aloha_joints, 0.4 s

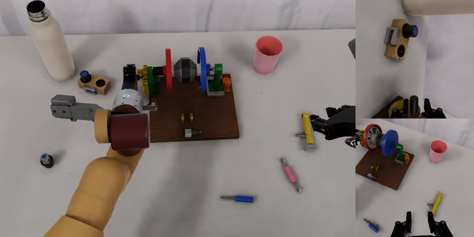R joints 58 68 -55 -112 94 52 -22, 500 -234 200, 61 26 -74, 39 -92 0, 27. L joints -42 6 30 -61 -112 -25 37, 703 112 73, 84 -1 -54, 54 0 84, 27. Camera 172 42 774, 51 -3 -86, -6 -100 0
[-0.736, 0.101, 0.517, -1.057, -1.951, -0.430, 0.649, 0.38, 1.013, 1.184, -0.955, -1.949, 1.644, 0.907, -0.388, 0.39]

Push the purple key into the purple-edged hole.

[-0.709, 0.135, 0.514, -1.124, -1.952, -0.434, 0.683, 0.39, 1.035, 1.099, -0.958, -1.874, 1.809, 0.972, -0.584, 0.46]
